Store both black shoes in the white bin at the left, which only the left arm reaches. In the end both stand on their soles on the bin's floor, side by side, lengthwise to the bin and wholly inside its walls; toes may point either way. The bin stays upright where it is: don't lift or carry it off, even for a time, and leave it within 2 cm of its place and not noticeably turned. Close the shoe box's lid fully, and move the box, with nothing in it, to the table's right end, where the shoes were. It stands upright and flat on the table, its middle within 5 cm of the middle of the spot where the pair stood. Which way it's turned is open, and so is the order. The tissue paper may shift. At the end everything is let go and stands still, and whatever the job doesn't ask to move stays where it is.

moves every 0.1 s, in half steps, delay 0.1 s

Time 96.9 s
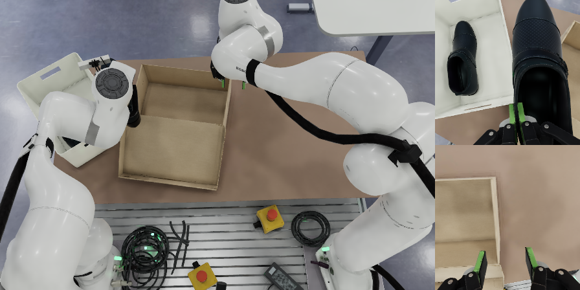C566 R512745408499600495599500488057e588659319 L415738387469589534582506557007e422665247

R483544521506504500500 L386500533500482500493
R483546521506504500494 L386500533500482500493
R483546521506504500500 L384498533500484500493
R487528511 L437498521500492500493
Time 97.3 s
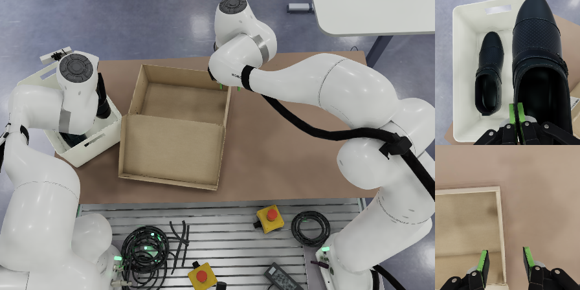C566 R510754412500600499599500486050e586661322 L390738393465589529573506568007e424663255

R492510504 L486498509
R496498500 L516496499
R496502498 L504496496
R494506498
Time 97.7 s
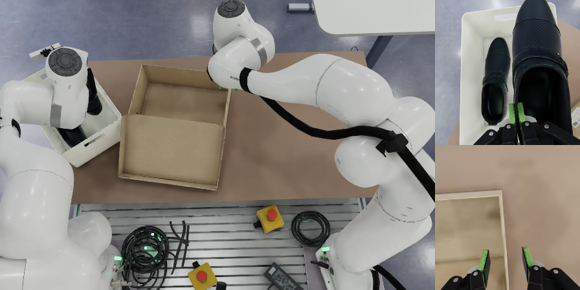C566 R510755413500600500599500486050e585662323 L388738394465589529573506568007e423661258

R494504500
R494502500
hold
hold
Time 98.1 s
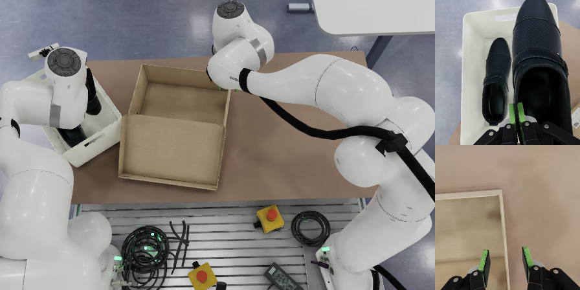C566 R509755413499600500599500486050e585662324 L388738394465589529573506568007e424661259

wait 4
R498536498 L502528498498494500493
R496574496 L504556496496488502493
R496580496500500500491 L502584500498492502493
R500552500502500500491 L498588508
R502528500502500500484 L494590504
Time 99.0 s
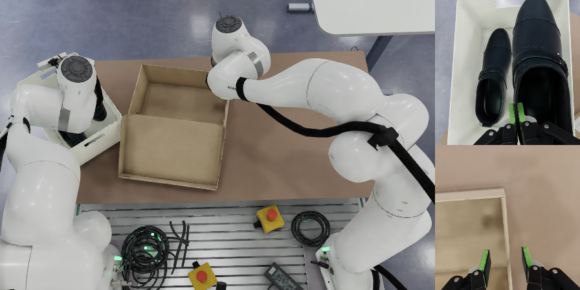C566 R508769412499600499599501486041e583664327 L389753394464589526569507572007e424660264

R502536498500500500491 L498590502
R502530500500500500481 L500588504
R502512502502500500488 L498588504
R502496500502500500470 L496564504
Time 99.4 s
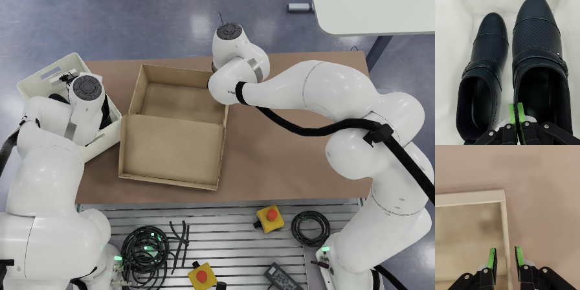C566 R508774412499600499599501485020e582665328 L389772393463589526569508572007e423658273

R502498496500500498480 L498540504
R502502498500500498481 L500516502
R500502500500500500491 L502510500
R516480503500500500494 L500508500500500500517
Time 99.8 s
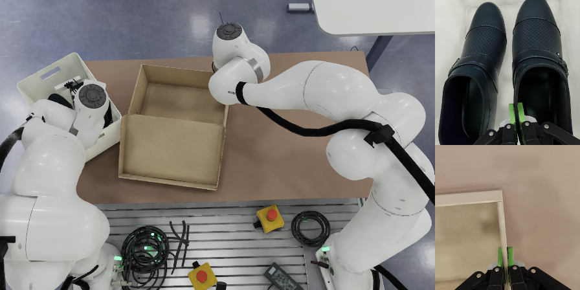C566 R509774412500600499599500485007e583664327 L388777394463589527569507572007e423658279

R536458506500500500494 L500508500498500500517
R586458508500498500494 L500508500498500500516
R620478508500496502494 L500506500498498500508
R634502510500494502494 L500466498
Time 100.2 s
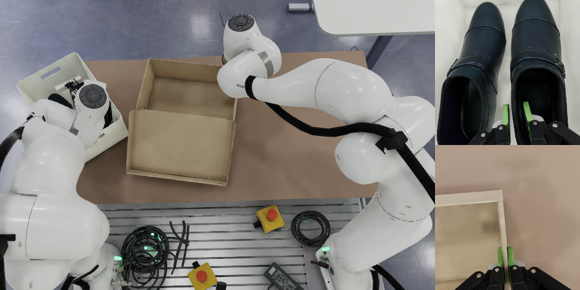C566 R524768414500600499599500486007e588661322 L388777394463589526569508572024e423658277

R624502514 L500428498
R618496509500496500494 L502392494498502500500
R622496510 L502390492
R624498510500496500494 L514394493496506498500
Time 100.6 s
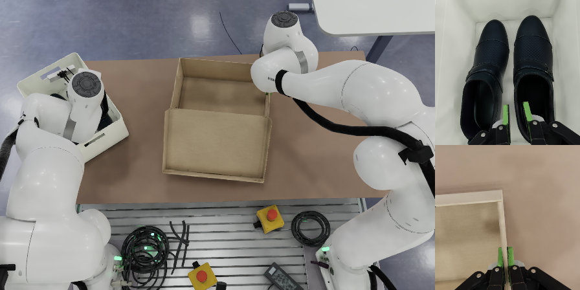C566 R551768418500600499599500489007e596657317 L389757394463589527570507571024e424659267

R622498512500494502494 L530396491494508500500
R620498511 L577434482490512496512
R622498512500496502494 L607470477488516491512
R622498512500494500494 L623498480488518489519
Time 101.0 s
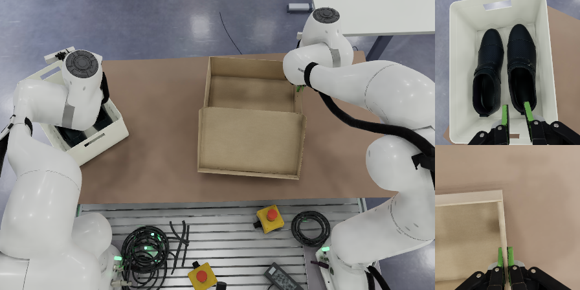C566 R578768421499600499600500492007e601655313 L404741392468591526577509564035e423661257

R620498511 L615498481488518491510
R620496511500496500494 L619500481489518487514
R620498511500494500494 L621504484489518483505
R602506511 L619510483489522481500
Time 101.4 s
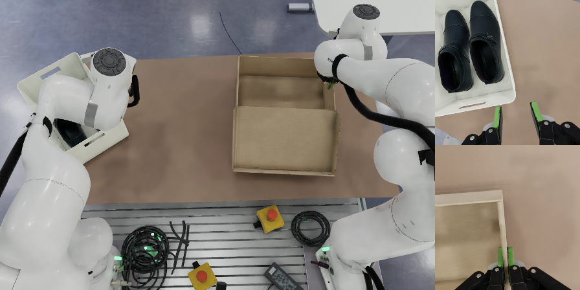C566 R605768424500600499600500495007e605655314 L430740388480595524586505551050e419660256

R586514510 L621512484489522479500
R548522506500498498494 L621516484489522477500
R524524503500498494494 L619520485489522477500
R502512500 L619526487493522474500
